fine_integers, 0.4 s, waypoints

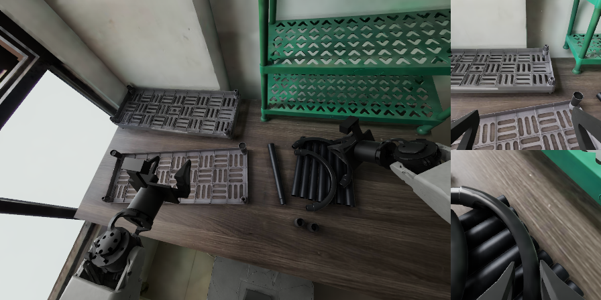R 631 -179 38, 43 55 -71, 79 -62 0, 24. L 446 247 226, 93 1 -36, 0 -100 -1, 89. Camera 333 -2 623, 37 27 -89, 21 -96 -20
63141,-17897,3810,-23711,-11484,-9706,2361,44570,24650,22599,-25780,117,-17746,8932

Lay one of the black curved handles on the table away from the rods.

63255,-17827,4053,-23706,-11493,-9734,0,44569,24650,22599,-25780,117,-17746,8930
